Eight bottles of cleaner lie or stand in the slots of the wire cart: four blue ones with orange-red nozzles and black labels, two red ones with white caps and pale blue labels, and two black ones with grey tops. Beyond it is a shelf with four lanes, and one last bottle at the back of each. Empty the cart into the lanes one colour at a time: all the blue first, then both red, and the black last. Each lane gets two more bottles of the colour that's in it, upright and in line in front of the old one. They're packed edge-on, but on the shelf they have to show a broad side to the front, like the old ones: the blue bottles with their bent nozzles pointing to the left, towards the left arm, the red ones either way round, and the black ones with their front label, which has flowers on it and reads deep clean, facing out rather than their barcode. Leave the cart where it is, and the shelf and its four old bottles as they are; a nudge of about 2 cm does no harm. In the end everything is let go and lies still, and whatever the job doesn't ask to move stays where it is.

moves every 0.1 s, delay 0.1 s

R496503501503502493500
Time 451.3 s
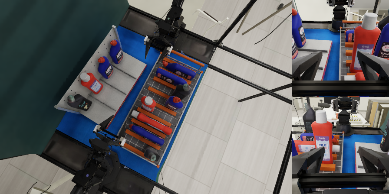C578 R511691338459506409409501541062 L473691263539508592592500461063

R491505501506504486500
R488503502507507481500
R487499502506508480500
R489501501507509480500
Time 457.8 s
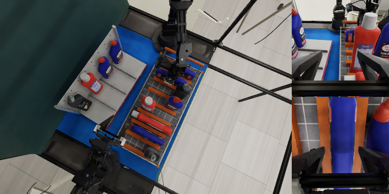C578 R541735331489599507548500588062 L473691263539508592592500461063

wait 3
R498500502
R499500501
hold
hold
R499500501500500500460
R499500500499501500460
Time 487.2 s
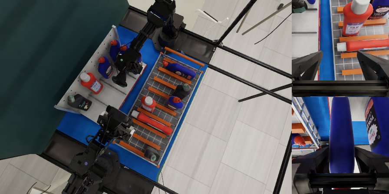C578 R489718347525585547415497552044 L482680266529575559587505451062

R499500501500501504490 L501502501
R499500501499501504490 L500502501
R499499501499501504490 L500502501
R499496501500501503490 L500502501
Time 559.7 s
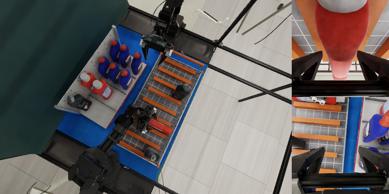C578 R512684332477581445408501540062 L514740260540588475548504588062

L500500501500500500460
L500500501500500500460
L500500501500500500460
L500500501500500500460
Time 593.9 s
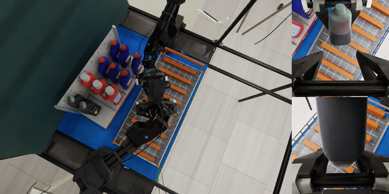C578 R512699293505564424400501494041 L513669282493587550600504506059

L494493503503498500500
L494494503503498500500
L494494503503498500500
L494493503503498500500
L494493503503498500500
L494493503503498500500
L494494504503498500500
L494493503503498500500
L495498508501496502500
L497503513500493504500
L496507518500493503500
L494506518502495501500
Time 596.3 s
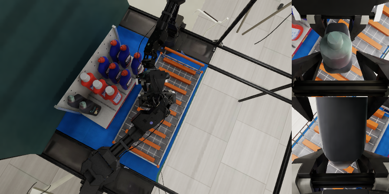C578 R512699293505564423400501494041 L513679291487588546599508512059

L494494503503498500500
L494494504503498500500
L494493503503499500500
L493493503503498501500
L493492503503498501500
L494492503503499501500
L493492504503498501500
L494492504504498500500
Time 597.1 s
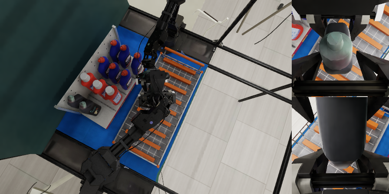C578 R512699293505564423400501494041 L513680291487588545599508512059

L494492504504498500500
L494491504504499500500
L493491503503499501500
L494492503503498501500
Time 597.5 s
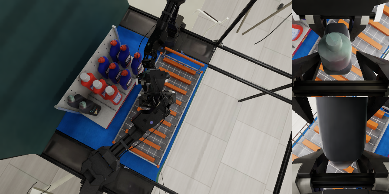C578 R512699293505564423400501494041 L514680292487588545599508512059

L493491503503498500500
L493491504504498500500
L494491504504499500500
L493491504504498500500
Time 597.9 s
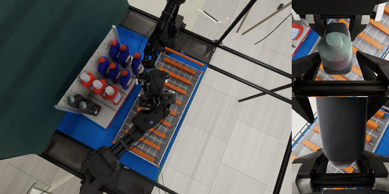C578 R512699293505564423400501494041 L513680292487588545599508512059

L493491503503498500500
L493491503504499501500
L493491503503498501460
L493491503504498500460
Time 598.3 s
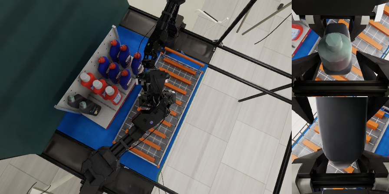C578 R512699293505564423400501494041 L513680292487588545599509512052

L494490503504499500460
L495491504504499500460
L495490503504499500460
L495490503504499500460
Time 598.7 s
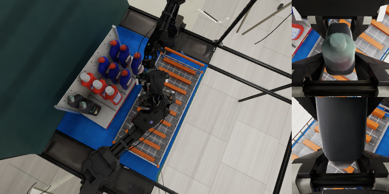C578 R512699293505564424400500494041 L513680292486588545599509512042

L495490503504499500490
L495490503504499500490
L495490503504499500490
L495490503504499500490
L495490503504499500490
L495490503504499500490
L495490503504499500490
L495490503504499500490
L495490503504499500490
L495491503504499500490
L495492503503499500490
L495491503503499500490
L495490503503499499490
L495491503503499499490
L495492503503499500490
L496491503503499499490
L495490503503499499490
L496491503503499499490
L495492503503499500490
L496492503503499500490
L496491503503499499490
L496491503503499499490
L496491503503499499490
L496492503503499500490
L496491502503499499490
L495491503503499499490
L496491503503499499490
L496491503503499499490
L496491503503499499490
L496492503503499500490
L496490502503499499490
L496492503503499499490
L496492503503499499490
R500500500499500500523 L496491503503499499490
R501500500500500500523 L496491503503499499490
R500501500500500500519 L496492503
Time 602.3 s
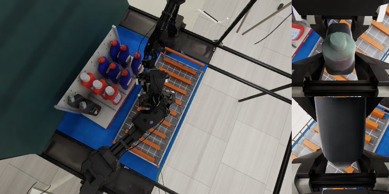C578 R512698293504563423400501495051 L513680292486588545599509512041

R504504500 L496492501
R505506501502497501500 L497492500
R505506501502497501500 L497492500
R505506501502497501500 L496492500
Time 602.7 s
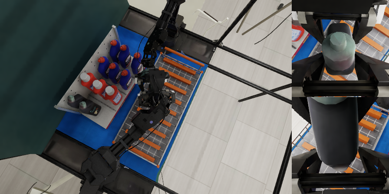C578 R511697293504562422400502497062 L513680292486588546599509513041

R504498511502497502500 L497491495
R503490521502497502500 L497489490501501499490
R502487528503497501500 L495486476500504497490
R504492530504497501500 L493482463500506496490
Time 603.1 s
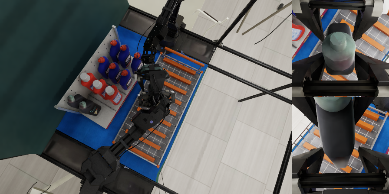C578 R510692297503561421400501497062 L512681291485588545599510512041

R504501521505497501500 L495480466501506496490
R506505519506499500500 L485485473501508497490
R506506520507500499500 L472490477500511497490
R505504524507501500500 L462491478500512497490
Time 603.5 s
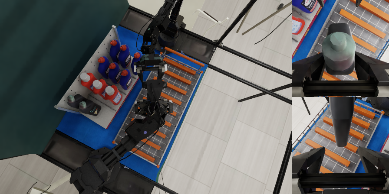C578 R510687303502561421400501498062 L511679282490589544600508505041

R504508517506500500500 L470490486501507497490
R504512514507500500500 L470494492502506497490
R505513514508501500500 L467499495501508498490
R505513515508502500500 L460501495501509498490
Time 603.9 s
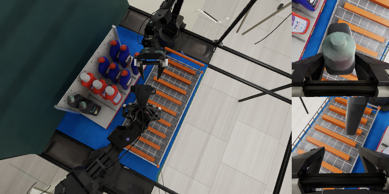C578 R510683309499562422400502503062 L500678277497590544600506493041

R505514511507500500500 L467498497502505498490
R505514510507500500500 L468500498502505498490
R505516511508501499500 L467503497502508499490
R506515513509502499500 L462505496502509499490
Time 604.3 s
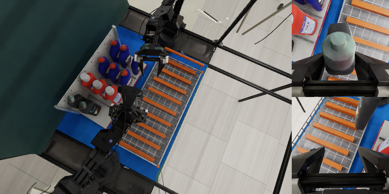C578 R509682314495565424400503509062 L487680276503590544598506482041

R506515509508501500500 L469503498502505498490
R507516509508500500500 L471504498502505498490
R507516509508501500500 L470506496502508498490
R506515511509502500500 L465508496503508498490
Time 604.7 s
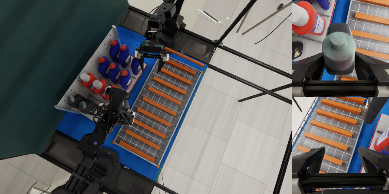C578 R510681317491567426401504515062 L475683275507589544596506473041

R506516507508500500500 L474505498502504498490
R506517508509500500500 L476506496502504498490
R506516510509502500500 L474510493502508499490
R506515510509502500500 L472510493503507498490
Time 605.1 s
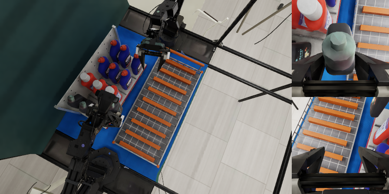C578 R510681320488569429402504520062 L465686274510589545594506467041

R506515511509502500500 L469512492503506498490
R505515512509503500500 L470515490503507498490
R505515510509502500500 L476514491502506497490
R506516510509502500500 L480516493502504497490
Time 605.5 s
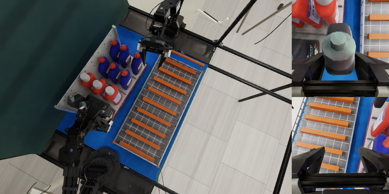C578 R511680325483572433404505529062 L452691270515587547590508456041

R505516510509503500500 L486517495502504497490
R505514510509502500500 L489517496502504497490
R504516508509501501500 L491514497502503497490
R503515505508500501500 L495509499501501497490
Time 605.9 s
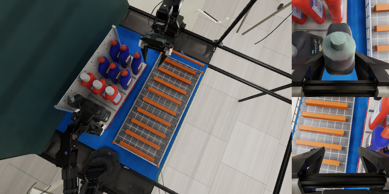C578 R512680328480575437407505536062 L445698267518586547587509451041

R503515504508499501500 L499508501501501496490
R503515504508499501500 L501507502501501497490
R503514504507500501500 L501507503501500497490
R503514503507499501500 L501507503
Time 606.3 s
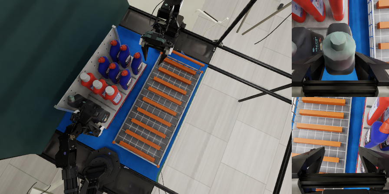C578 R512680330479577439408504538062 L443701267519586548586509450041

R502513503507499501500 L502507503501500497490
R502514503507499501500 L502507503500500497490
R503514502507499501500 L502506503
R502514501507498501500 L502504503500500497490
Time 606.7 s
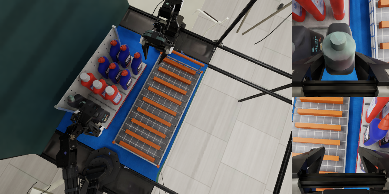C578 R512680331477577441409504541062 L443703267519586548586509450041

R502514499506497501500 L503502503
R501513499506497501500 L503502503500499497490
R501513499506497501500 L503501503500499497490
R501513499506498501500 L504500503500500497490
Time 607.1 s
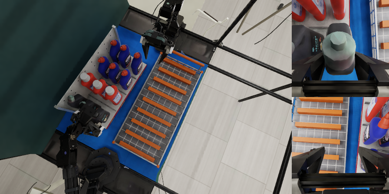C578 R512680332477578441409504542062 L442704267519586548586509450041

R501513499506498501500 L504501503
R501513499506497501500 L504500503
R501513498506497501500 L504501503
R501514498506497501500 L503500503
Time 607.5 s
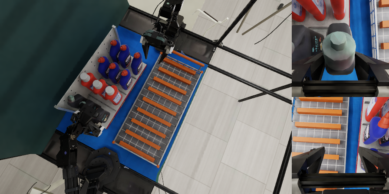C578 R512680332477578442409504542062 L442704267519585548586509450041

R501512499506497502500 L504500503
R501513498506497502500 L504500503
R501513498506497501500 L504501503
R502513498506497501500 L504501503
R501512498505497501500 L504501503
R501513498505497501500 L504500503
R501513498505497501500 L503500503
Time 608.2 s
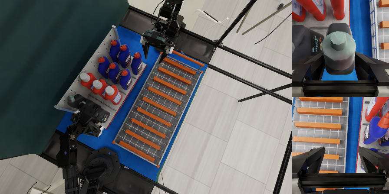C578 R512680332477578442409504542062 L442704267519585548586509450041

R500513498506497502500 L504501503
R501513499506497501500 L504500503
R501513499506497502500 L502507504500500496490
R501514499506497501500 L501513505499500494490
R501513499506497501500 L500517505499499495490
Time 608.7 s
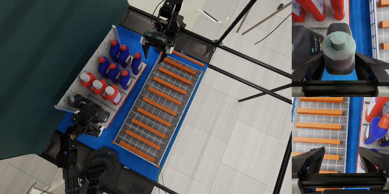C578 R512680332477578441409505542062 L443705267520585548586509450041

R501513499506497501500 L501517504499499496490
R500513499506497502500 L503514504500500496490
R500513499506497502500 L504512504499500496490
R501513498506497501500 L503511504499499496490
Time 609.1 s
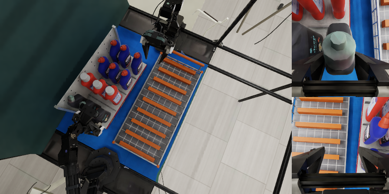C578 R512680332477578442409505542062 L442710267521585548586507450041

R501513498506497501500 L502511503499499497490
R501513498505497501500 L503509503499500497490
R501513498505497501500 L502506502499500497490
R500513499506497502500 L500504501500500497490
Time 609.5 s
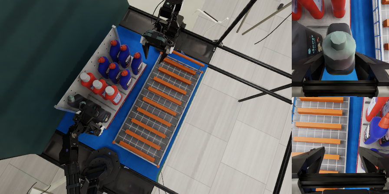C578 R513680332477578441409505542062 L441712267522585548586507450041

R500513499506497502500 L501504500499499497490
R500513499506497502500 L501504501499499497490
R501513499506497502500 L501504501
R501513499506497502500 L502504500
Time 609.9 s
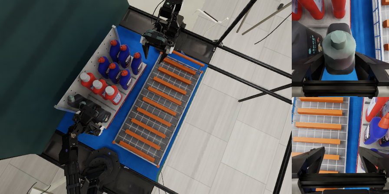C578 R513680332477578441409505542062 L441712267522584549586506450041

R501513499506497501500 L502504501
R501513499506497501500 L502504500
R501513499506497501500 L502504501
R501513498506497501500 L502504500
R501513498505497501500 L502504500
R501513498506497501500 L502504500
R500513499506497502500 L502503501
R500512499506497502500 L502504501
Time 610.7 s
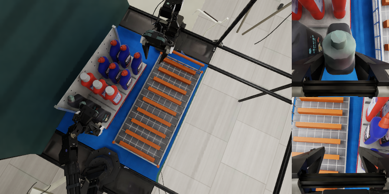C578 R513680332477578441409505542062 L441712267522584549586506450041

R500513499506497502500 L502504501
R501513498505497501500 L502504500
R500513498505497501500 L502504500498500498523
R500513499506497502500 L502504500498500498523
R500513499506498502500 L502504501499500498519
R500513499506497502500 L502504501
R501513499506497501500 L502504501
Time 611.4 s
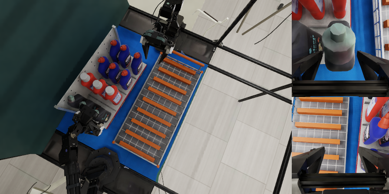C578 R512680332477578441409504542062 L441712267522584549586507450062

R501513499506497501500 L503504500498500497500
R501513499506497501500 L503504500498500497500
R501512499505497502500 L499495493498500498500
R501513498506497501500 L494486486
R501513498506497502500 L489483476498499499500
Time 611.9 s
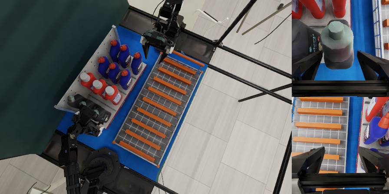C578 R513680332477578442409505542062 L440711266522584549586506450062

R500513499506497502500 L485482472498499500500
R501513498506497501500 L487486472
R501513498506497501500 L495476477
R501514498506497501500 L502464481
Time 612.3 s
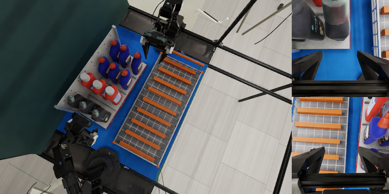C578 R512680332477578442409504542062 L435705255520586548587507451062

R500513498506497502500 L507462488501502498500
R501513498505497501500 L509468493501502497500
R501513498505497501500 L507481499500501497500
R501513498506497501500 L504492502499501497500
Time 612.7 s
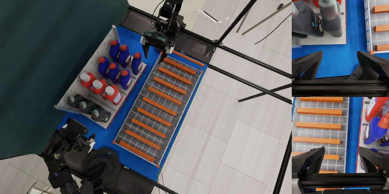C578 R512680332477578442409504542062 L436694250520585549586509449062

R500514499506497502500 L503498503499501497500
R501514499506497502500 L503500504499501497500
R500513499506497502500 L502500504499501497500
R501514499506497501500 L503500504499501497500
